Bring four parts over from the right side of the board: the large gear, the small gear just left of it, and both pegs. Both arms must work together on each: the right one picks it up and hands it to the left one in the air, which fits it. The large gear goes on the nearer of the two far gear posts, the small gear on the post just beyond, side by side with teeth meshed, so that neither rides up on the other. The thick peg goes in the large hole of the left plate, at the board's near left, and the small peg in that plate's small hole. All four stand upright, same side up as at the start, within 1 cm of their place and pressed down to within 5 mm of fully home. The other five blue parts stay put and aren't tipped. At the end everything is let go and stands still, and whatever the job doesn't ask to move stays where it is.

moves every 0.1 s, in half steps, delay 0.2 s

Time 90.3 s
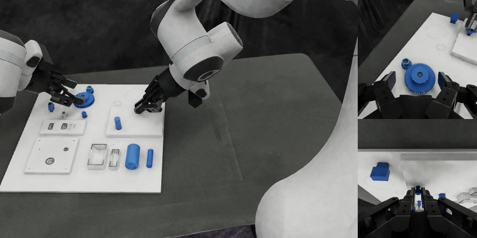C547 R470666418429571499501500400011e551536353 L426663432563570534547501412072e411539328

R500454500 L521456405499526496500
R500448500 L528464395499528496500
R500456500 L526474414501524497500
R484456490 L529480426503526497500
R470460478497498499490 L533482433505528496500
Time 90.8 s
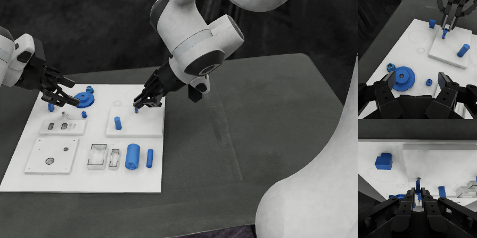C547 R469660418429570500501501400011e550533350 L429658419566571524536499407072e413532323

R443468465 L534486447505530496500
R424474459497496499490 L532488461505528496500
R422480459 L529488472505526496500
R429490468 L528488483505526496500
R442494476499500498490 L526488488506524498500
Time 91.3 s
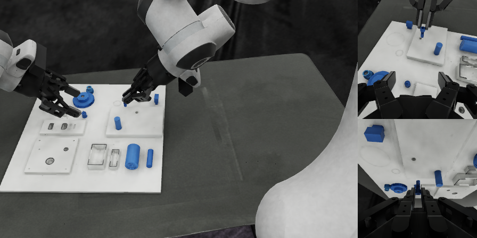C547 R460654413429570497504500400011e547530346 L433657410569571514522498402072e414529319

R455498485 L523488495506522498500
R467498494 L521488502505520496500
R471500501 L518488505505516496500
R472500505 L515488508506514494500
R473500506500504500490 L513490508506512494500
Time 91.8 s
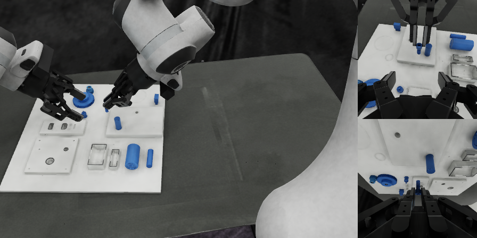C547 R451653408429571495506500400011e543529345 L436657407569572506511498401072e415529319

R471500507 L513492508506512494500
R476500510 L511492509505510494500
R474502512 L514494510505510494500
R474502512 L514494512505508494500
R475504514 L514494512505508494500
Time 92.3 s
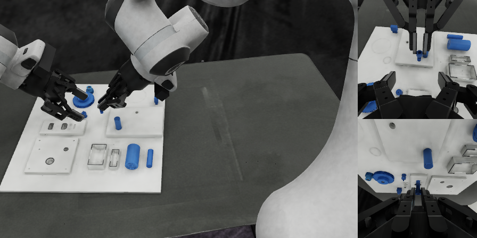C547 R448653406430571495507500400011e542529345 L437656407569572504508498400072e415529320

R477504514 L512494511505506494500
R481506514 L510494512505506494500
R484506516 L510496512505506494500
R486506517 L508496512505506494500
R486506517 L507496510505504494500
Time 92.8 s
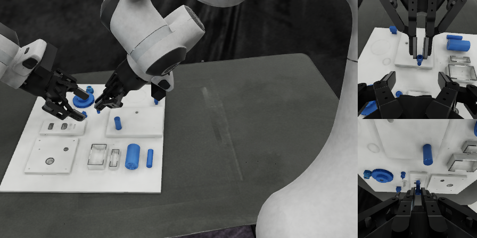C547 R447652406430571495507501400011e541529345 L438656407569572504507498400072e415529320

R486506517 L503500510
R488508514 L500504506
R488510510 L499506504
R494510506 L497506503
R497506503 L499504503
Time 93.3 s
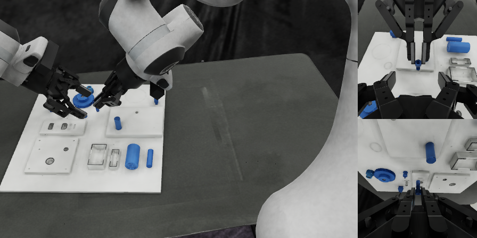C547 R445652408430571497505500400011e541530346 L439655408571571504505500400072e415529320

hold
hold
R502496499 L503496503
R504496499 L503496501
R503496497
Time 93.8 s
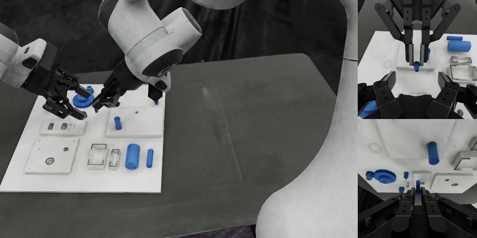C547 R445654408429570497504500400011e541532348 L439656408571570504505500400072e414530321

R503496497
R503496497
R504496499
R506498498
R506498498
R506498498 L501500497501500502460
R506498498 L499500498501500502460
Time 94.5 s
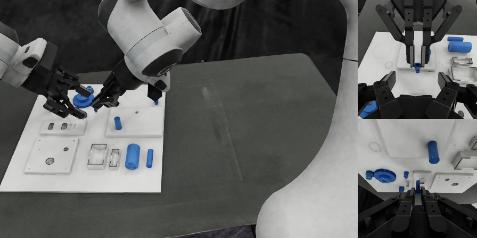C547 R444654408429570497504500400011e541532347 L439656409571570504505500400072e414530321

R506498498 L499500498501500502460
R506498498 L499500498501500502463
R503498497 L499500498501500502479
R503498497 L499500498501500502488
R503498495
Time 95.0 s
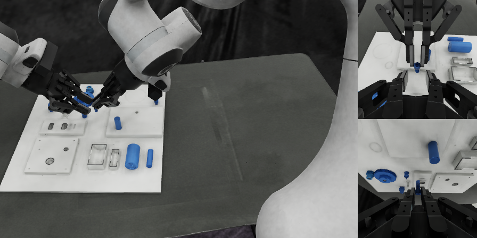C547 R445653409429570497504500400011e541531347 L439656409571570504505500400022e414530321

R503500495
R503500495
R503502495
R501500497
hold
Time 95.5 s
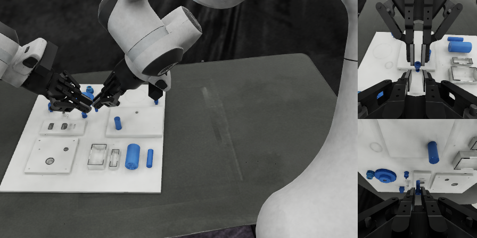C547 R445653408429571497505500400011e541531347 L439656409571570504505500400019e414530321

hold
hold
L505498496
L510498497
L512498498
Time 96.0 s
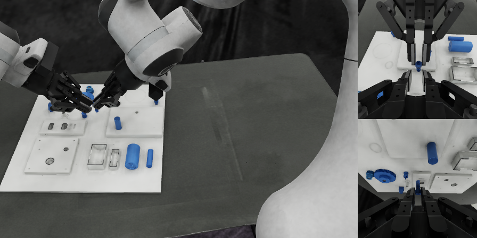C547 R445653408429571497505500400011e541531347 L439656409571570504505501400019e414530321

L514498498
L510498499
L506498500
hold
hold
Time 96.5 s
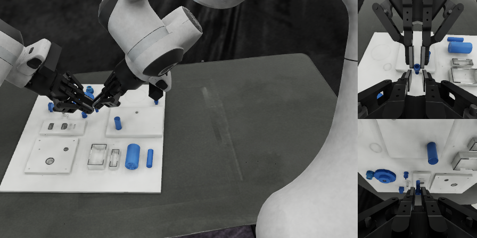C547 R445653408429571497505500400011e541531347 L441656408571571504505501400019e415530320

hold
hold
hold
L503496501
hold
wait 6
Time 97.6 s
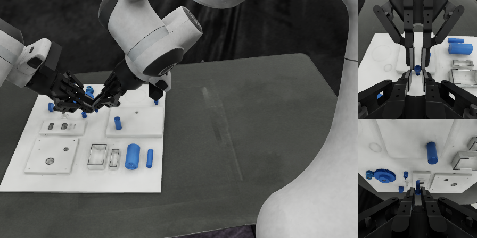C547 R445653408429571497505500400011e541531347 L442656408571570504505501400019e415529320

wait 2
L498502501497500499481
L498502501497500499481
L498502501497500499481
L496502501498500501489
L496502501498500501489
L496502501498500501489
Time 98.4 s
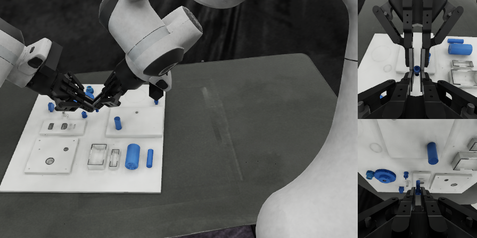C547 R445653408429571497505500400011e541531347 L442655408571570504505500400011e415529320

hold
hold
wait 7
R498502501500500500520
R498502501499500498520
R500502500499500498520
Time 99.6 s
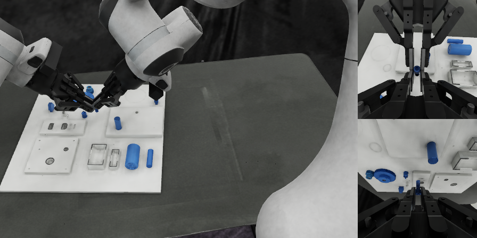C547 R445653408429570497505500400011e541531347 L441655408571571504505500400011e415529320

R500502500499500498511
L504504501
L508504500
L508504500
L508502500
